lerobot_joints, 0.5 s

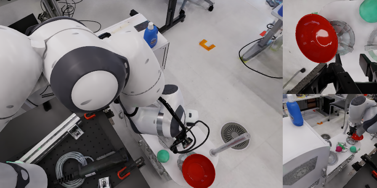R joints 10 63 -19 -104 -40 167 37, 576 -131 176, 6 -43 -90, -5 90 -43, 37. Camera 308 -209 1034, 25 41 -88, 85 -52 0
{"j1.pos": 10.3, "j2.pos": 63.3, "j3.pos": -19.4, "j4.pos": -104.2, "j5.pos": -39.8, "j6.pos": 167.1, "j7.pos": 36.9, "grip.pos": 42}

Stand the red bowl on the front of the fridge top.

{"j1.pos": 9.9, "j2.pos": 72.3, "j3.pos": -22.7, "j4.pos": -97.7, "j5.pos": -40.8, "j6.pos": 172.7, "j7.pos": 37.8, "grip.pos": 42}
